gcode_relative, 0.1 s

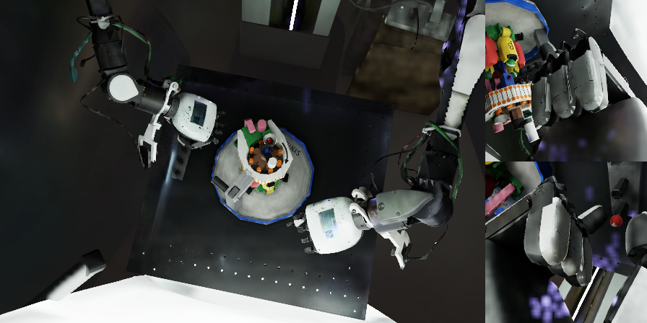R 384 -176 29, -25 -10 -96, -7 -99 12, 20, tips 20 95 72, 20 50 76, 16 74 8, 35 72 0, 52 73 -14. L 539 153 150, -53 -23 -81, 62 -77 -18, 89, tips 29 -127 71, 26 -12 75, 20 -72 11, 36 -69 -3, 50 -67 -14. Camera 735 22 1182, -25 -5 -97, -22 98 0

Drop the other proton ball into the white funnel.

T1 G91 G1 X-0.6 Y-0.2 Z-1.0 A0.0 B0.0 C0.0 S25.0
T2 G91 G1 X0.0 Y0.0 Z0.0 A0.0 B0.0 C0.0 S95.0
